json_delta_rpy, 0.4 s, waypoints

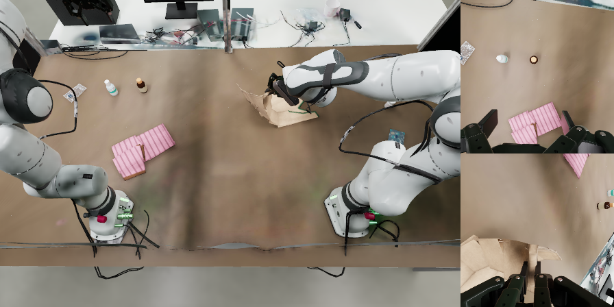R 442 -188 248, 30 53 -79, 41 68 61, 12. L 574 470 500, 6 -3 -100, 11 -99 4, 88. Camera -267 -25 1099, 43 1 -90, -1 -100 -2

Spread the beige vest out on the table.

{"right": {"position": {"x": -13.1, "y": 35.6, "z": -61.3}, "rotation": {"roll": -10.2, "pitch": 3.9, "yaw": 11.0}, "grip": 0.00}}
